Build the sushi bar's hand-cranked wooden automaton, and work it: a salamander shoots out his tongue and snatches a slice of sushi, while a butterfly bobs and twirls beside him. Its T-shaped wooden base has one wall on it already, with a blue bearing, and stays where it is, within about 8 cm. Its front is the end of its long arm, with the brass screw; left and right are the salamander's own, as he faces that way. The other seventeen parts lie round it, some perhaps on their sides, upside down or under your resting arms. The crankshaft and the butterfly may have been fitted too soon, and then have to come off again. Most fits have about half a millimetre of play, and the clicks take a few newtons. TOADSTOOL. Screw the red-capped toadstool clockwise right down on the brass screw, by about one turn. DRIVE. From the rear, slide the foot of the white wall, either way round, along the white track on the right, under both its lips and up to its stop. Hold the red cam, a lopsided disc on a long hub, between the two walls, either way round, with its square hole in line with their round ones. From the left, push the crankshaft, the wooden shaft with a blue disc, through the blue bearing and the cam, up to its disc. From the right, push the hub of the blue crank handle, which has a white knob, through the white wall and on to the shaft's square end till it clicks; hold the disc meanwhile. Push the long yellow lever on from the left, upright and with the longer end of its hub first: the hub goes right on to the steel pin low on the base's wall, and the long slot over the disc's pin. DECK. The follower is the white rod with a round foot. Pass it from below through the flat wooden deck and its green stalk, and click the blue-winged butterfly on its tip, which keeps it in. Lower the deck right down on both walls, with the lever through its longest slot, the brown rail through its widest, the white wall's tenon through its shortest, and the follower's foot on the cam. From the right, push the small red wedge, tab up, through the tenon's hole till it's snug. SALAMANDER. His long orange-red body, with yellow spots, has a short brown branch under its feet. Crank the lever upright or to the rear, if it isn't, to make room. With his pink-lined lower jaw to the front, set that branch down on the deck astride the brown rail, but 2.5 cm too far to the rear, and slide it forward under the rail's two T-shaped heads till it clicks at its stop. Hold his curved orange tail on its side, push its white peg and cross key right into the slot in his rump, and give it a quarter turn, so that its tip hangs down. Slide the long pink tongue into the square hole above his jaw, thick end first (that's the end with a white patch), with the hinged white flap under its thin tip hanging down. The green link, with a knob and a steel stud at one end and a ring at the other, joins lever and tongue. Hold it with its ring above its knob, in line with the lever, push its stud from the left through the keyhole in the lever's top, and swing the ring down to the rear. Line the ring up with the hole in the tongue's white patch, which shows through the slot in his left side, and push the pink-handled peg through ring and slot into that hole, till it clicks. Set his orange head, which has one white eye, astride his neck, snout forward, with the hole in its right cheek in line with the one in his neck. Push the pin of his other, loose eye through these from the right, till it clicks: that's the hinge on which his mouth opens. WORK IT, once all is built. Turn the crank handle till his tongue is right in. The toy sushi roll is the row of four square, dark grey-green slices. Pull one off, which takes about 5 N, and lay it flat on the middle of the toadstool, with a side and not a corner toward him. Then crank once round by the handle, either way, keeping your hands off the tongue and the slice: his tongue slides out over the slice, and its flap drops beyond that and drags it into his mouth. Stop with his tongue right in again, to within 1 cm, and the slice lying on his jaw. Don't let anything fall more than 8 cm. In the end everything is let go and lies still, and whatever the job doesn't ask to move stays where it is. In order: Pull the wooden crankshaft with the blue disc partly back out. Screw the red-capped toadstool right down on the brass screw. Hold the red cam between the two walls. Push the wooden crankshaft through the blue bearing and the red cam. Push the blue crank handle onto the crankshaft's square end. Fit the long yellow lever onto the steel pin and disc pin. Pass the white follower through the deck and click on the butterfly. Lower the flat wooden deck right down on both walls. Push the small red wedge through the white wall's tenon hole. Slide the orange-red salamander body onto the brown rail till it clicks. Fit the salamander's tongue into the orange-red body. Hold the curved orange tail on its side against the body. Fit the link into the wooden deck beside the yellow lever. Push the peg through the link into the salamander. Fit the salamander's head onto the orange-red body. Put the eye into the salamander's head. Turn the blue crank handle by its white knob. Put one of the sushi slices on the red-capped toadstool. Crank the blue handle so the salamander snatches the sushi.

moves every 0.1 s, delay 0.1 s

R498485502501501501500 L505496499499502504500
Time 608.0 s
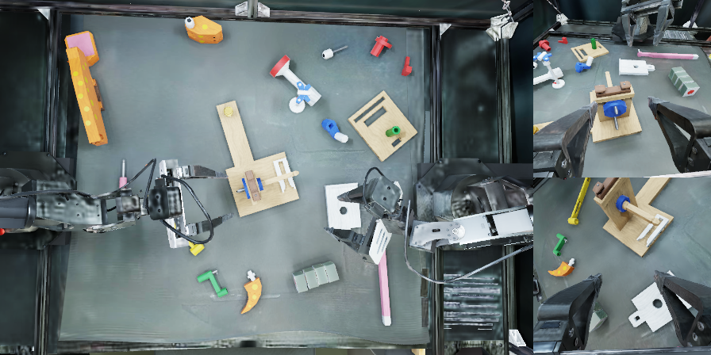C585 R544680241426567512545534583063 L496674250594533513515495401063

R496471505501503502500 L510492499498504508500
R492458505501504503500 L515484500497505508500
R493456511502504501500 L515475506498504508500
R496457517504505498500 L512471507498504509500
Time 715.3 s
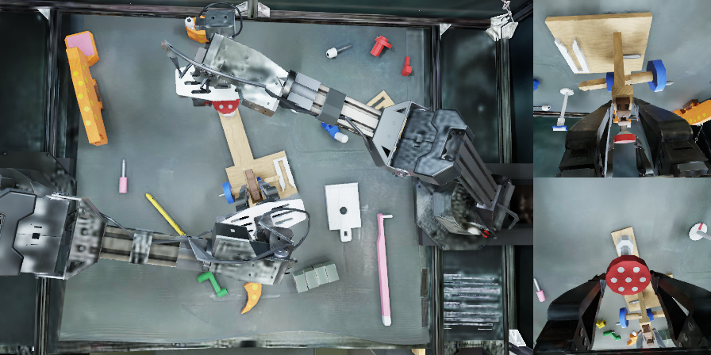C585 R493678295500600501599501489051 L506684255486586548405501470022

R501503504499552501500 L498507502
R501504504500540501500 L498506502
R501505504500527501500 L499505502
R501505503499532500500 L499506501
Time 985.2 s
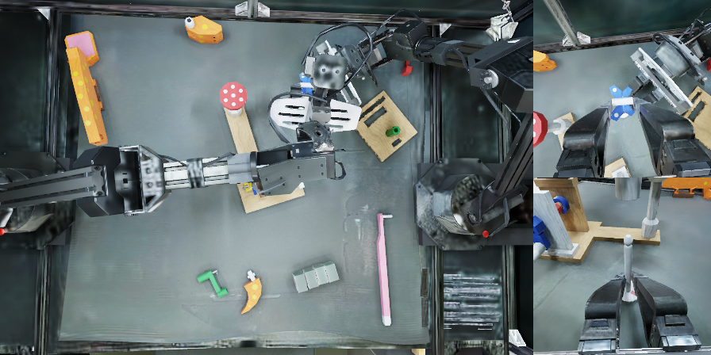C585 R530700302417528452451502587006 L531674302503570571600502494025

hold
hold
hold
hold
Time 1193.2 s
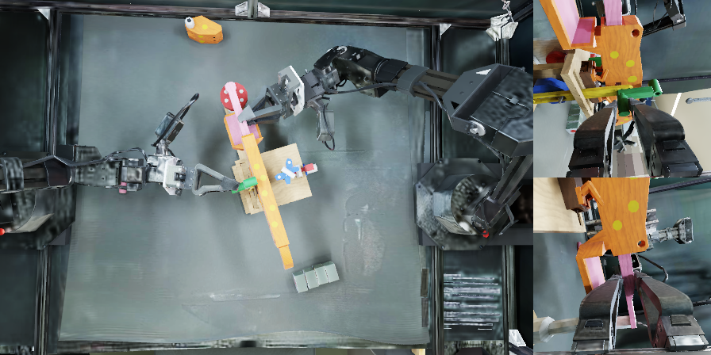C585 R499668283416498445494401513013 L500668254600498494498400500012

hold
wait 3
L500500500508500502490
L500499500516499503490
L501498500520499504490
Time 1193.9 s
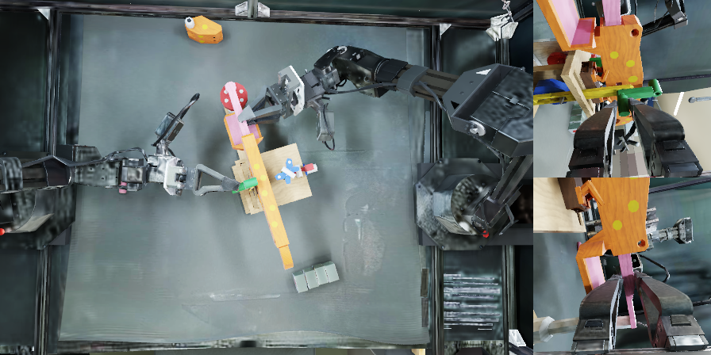C585 R499668283416498445494401513013 L500668254600500494500400491012

L500500500520499506490
L500499500517499505490
L499499500515499505490
L498499500514500505490
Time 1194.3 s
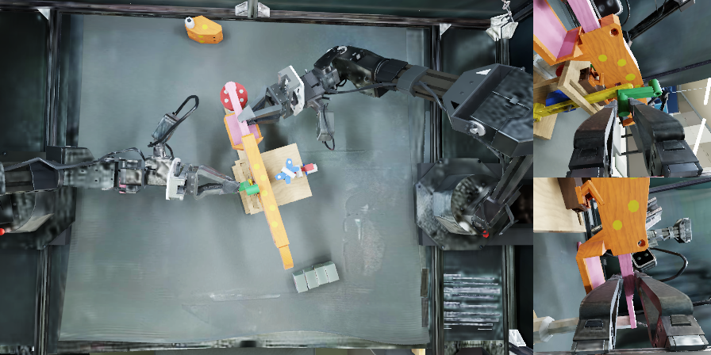C585 R499668283416498445494401513013 L500668254600508496506405470012

L498499499514500504490
L498499499514500504490
L498499498514500504490
L498499497515500505490
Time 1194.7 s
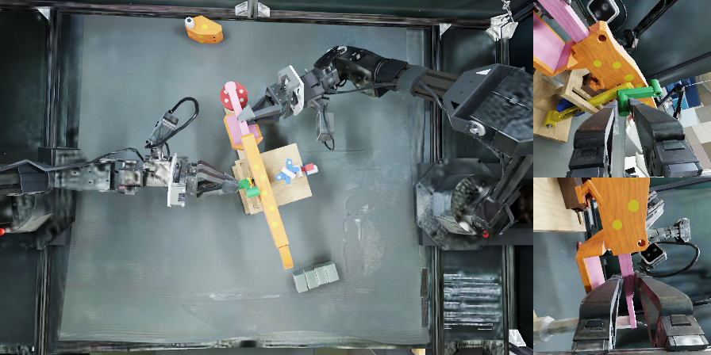C585 R499668283416498445494401513013 L500668255599513498511412455012

L499498497517500505490
L500498497519501506490
L500499497520501507490
L500498497517500505490
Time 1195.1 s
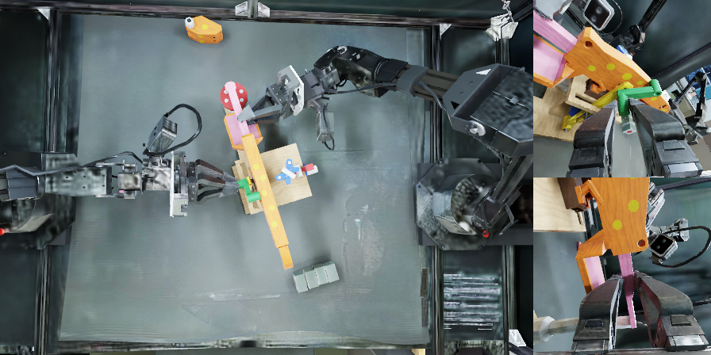C585 R499668283416498446494401513013 L500668255598521502517426436012

L500498497513500504490
L500498497510500503490
L500499497510501504490
L499499497510501503490
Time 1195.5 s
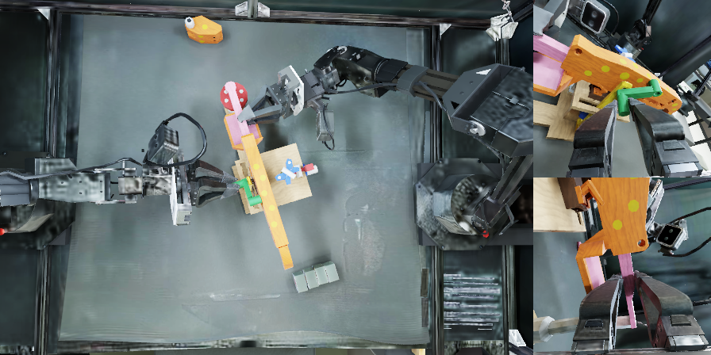C585 R499668283416498445494401513013 L500668255597525506521437425012

L500498497511500503490
L500498497511500503490
L500498496510501503490
L500498496509501503490
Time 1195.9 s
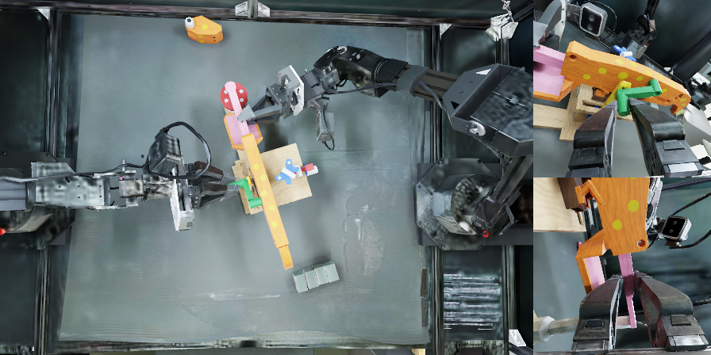C585 R499668283416498445494401513013 L500668255595528510523448418012

L500498497510500503490
L500498497510500503490
L500499496510501504490
L499499496510501504490
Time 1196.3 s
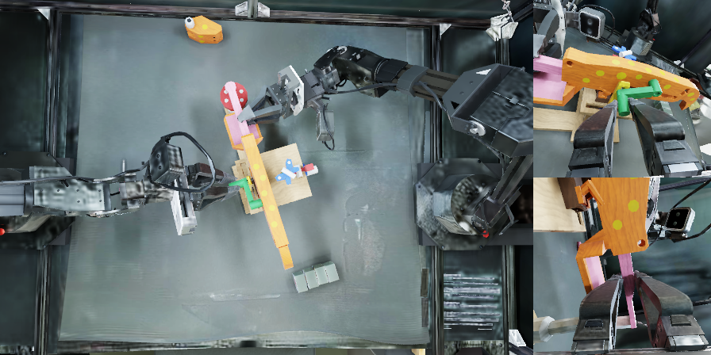C585 R499668283416498445494401513013 L500668255594531514526461412012

L500498496509501503490
L500498496509500503490
L500499496509500503490
L500498496506501502490
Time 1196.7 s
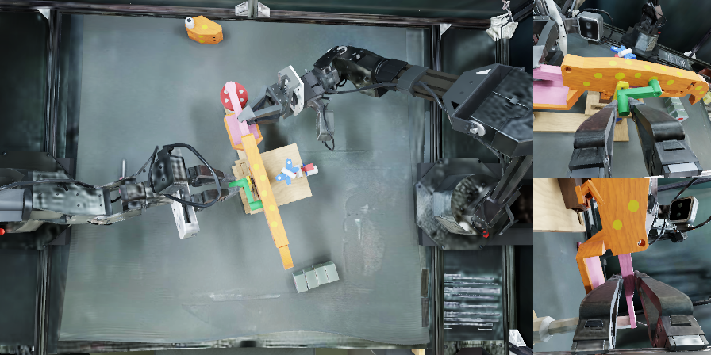C585 R499668283416498445494401513013 L500668255593533518527474407012

L500499497
L500499497
L500498497
L499500496
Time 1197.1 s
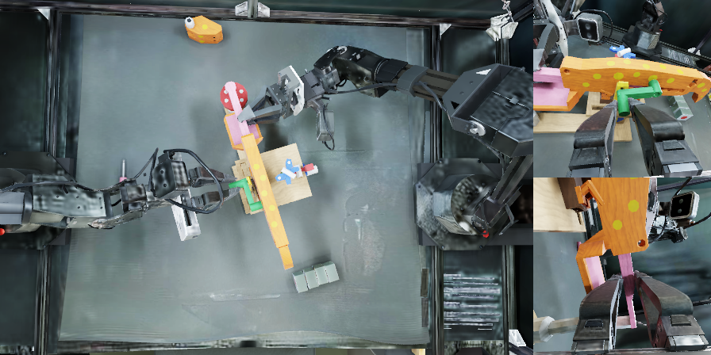C585 R499668283416498445494401513013 L500667255592534518527475407012

L499499496
L500498496
L500499498
hold
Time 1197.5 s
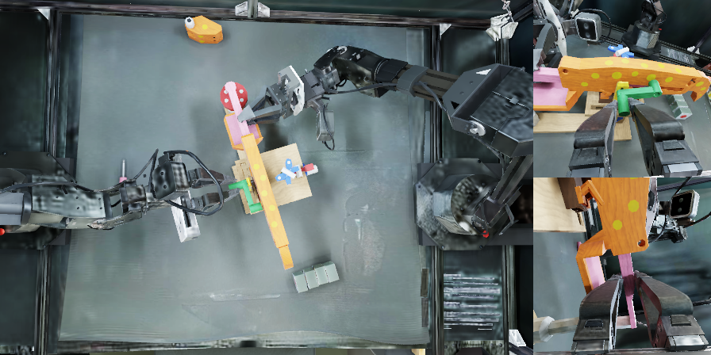C585 R499668283416498445494401513013 L499667254592534518527476407012

hold
hold
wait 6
L500500500502499501490
L500499501506499502490
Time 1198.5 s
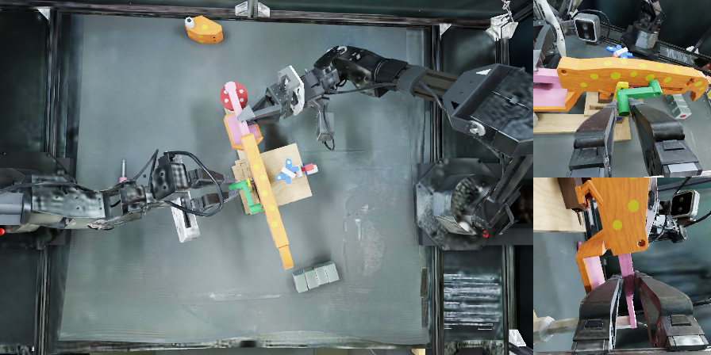C585 R499668283416498445494401513013 L499667254592534518527477406012

L500499500507499503490
L500499501507499503490
L500500501507499504490
L500500499507500504490
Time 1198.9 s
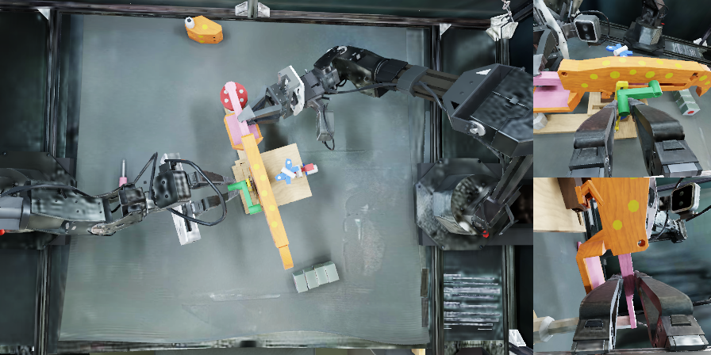C585 R499668283416498445494401513013 L499667254591536521527487405012

L500500499508500504490
L501499499510499503490
L501501499510499504490
L501501499511499504490
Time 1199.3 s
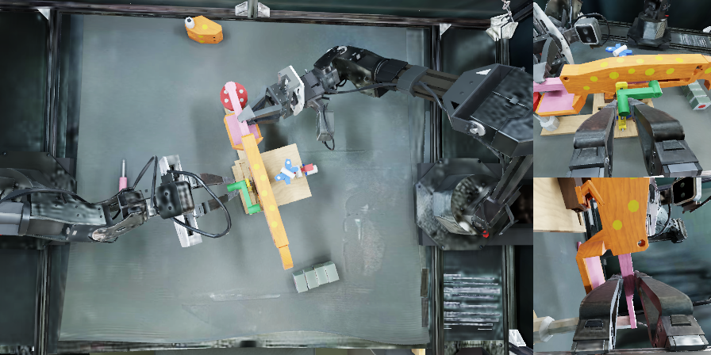C585 R499668283416498445494401513013 L499667254589537526528500404012

L501501499511499504490
L502502499511500504490
L502502499511500504490
L502501499511500504490
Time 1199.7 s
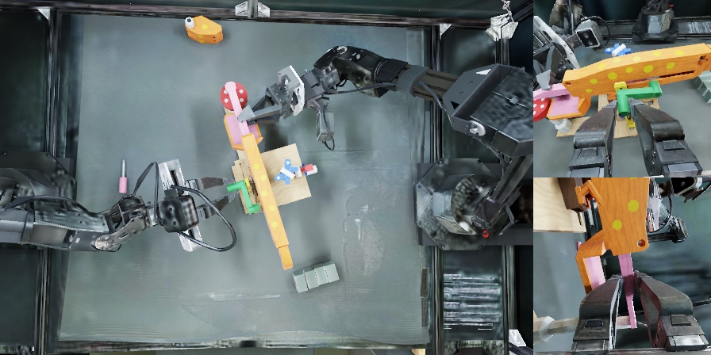C585 R499668283416498445494401513013 L499667254588537531527515405012

L502501499515499505490
L502502499519499507490
L502501498522499507490
L502501499522499507490
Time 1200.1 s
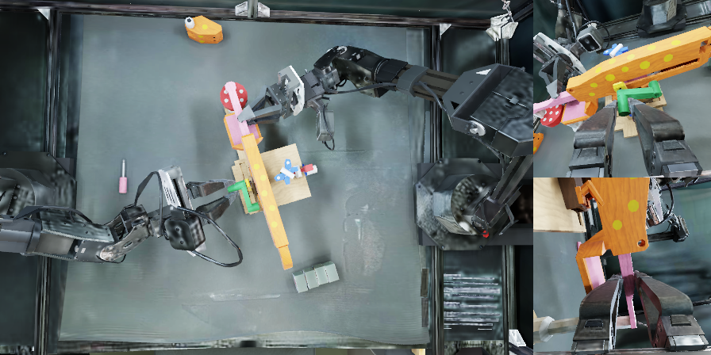C585 R499668283416498445494401513013 L499667254585536539525538411012

L501502500522499507490
L502501500522499507490
L502501499522499507490
L502501499522499507490
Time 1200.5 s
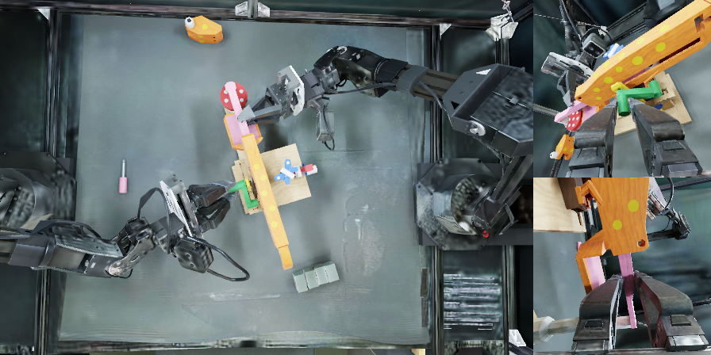C585 R499668283416498445494401513013 L499667254582531548520563425012

L501502499522499507490
L501502500523499507490
L501501500514499504490
L502502499506499502490
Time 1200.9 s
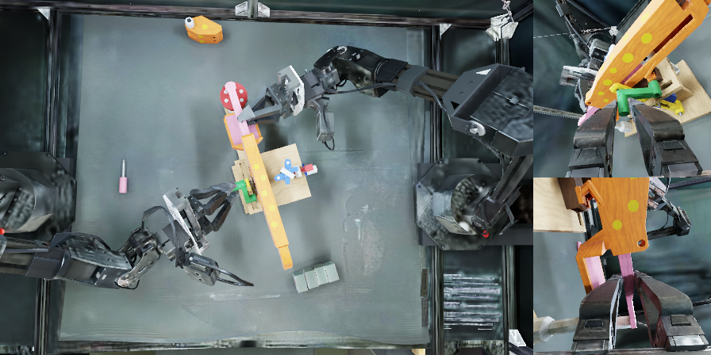C585 R499668283416498445494401513013 L499667253579524556515581444012

L501502500
L501502500
L501502500
L501502501
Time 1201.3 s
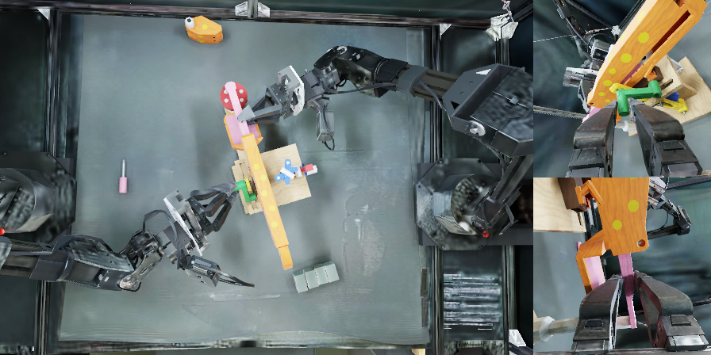C585 R499668283416498445494401513013 L499667253579524556515582445012

L501501500
hold
hold
hold
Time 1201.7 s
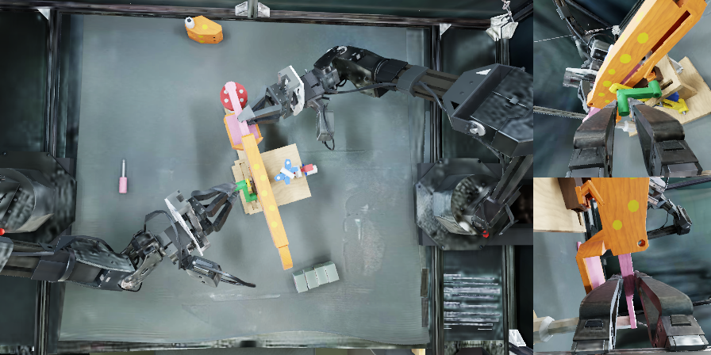C585 R499668283416498445494401513013 L499667253579524556514582445012

hold
R500500499499500500514 L500501500500500500517
R500500500499500500512 L500500500500500500517
R500500500499500500509 L500500500500500500513
hold
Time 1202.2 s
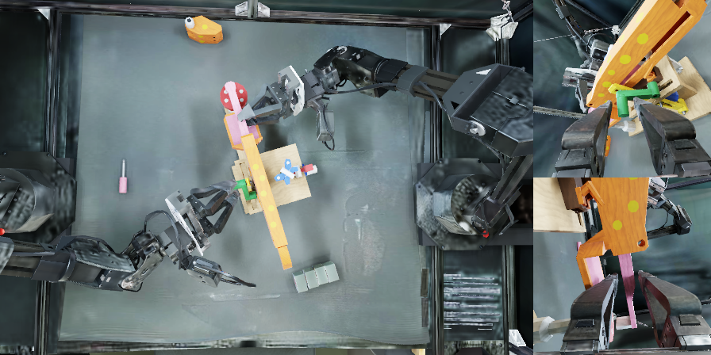C585 R499668283416497445494401514024 L499667253579524556514582445027

hold
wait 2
R508501505 L493498496
R514502508501500500500 L488495492
R517503513 L485495490
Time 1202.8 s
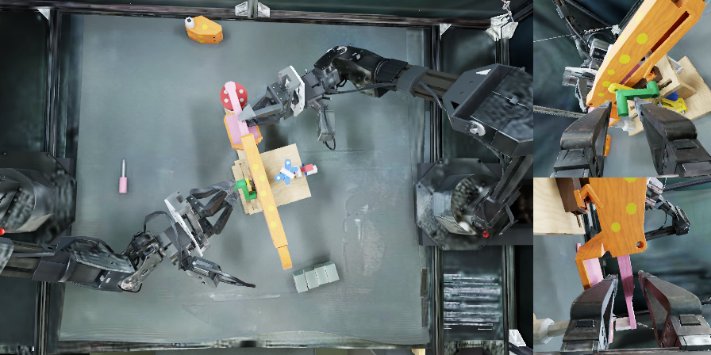C585 R501668282417497444494401515024 L498667252579524557514582445027

R513501512 L488496495
R512500509 L488497498
R511499508 L489497499
R511499508 L489497497
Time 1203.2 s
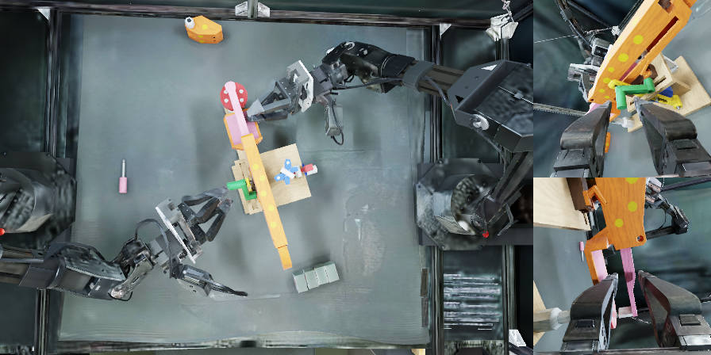C585 R504669285417497445494401515024 L495666250579524556514582445027

R511498509 L489498496
R511498509 L490498497
R510497508 L490498498
R510497508 L490498499
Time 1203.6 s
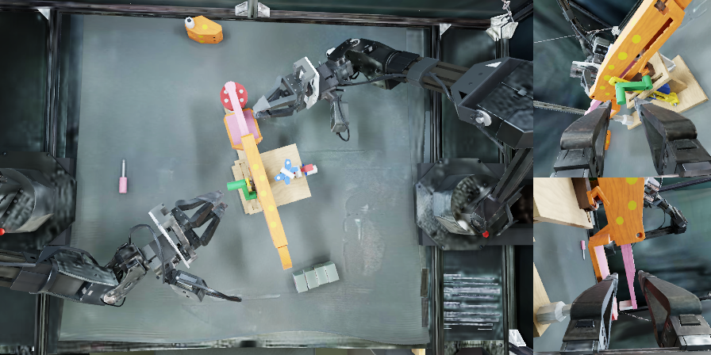C585 R507669287417497445494401515024 L493665248579524556514582445027

R508497506 L492499500
R505497504 L494499501
R504496503 L495500502
R503496503 L496499502
